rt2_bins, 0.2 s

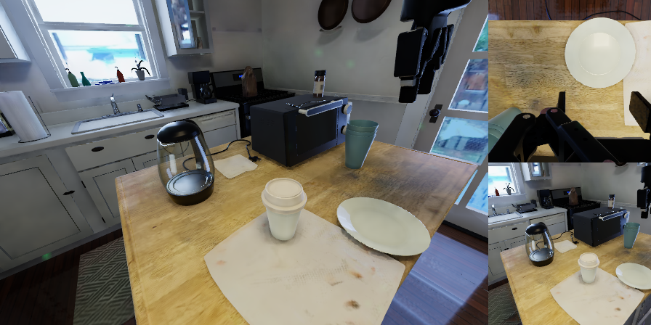R 462 -38 285, -9 -6 -99, 7 100 -6, 67. Camera 376 410 353, 71 -53 -46, -62 -78 -7

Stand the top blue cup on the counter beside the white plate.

0 137 117 126 127 127 128 75
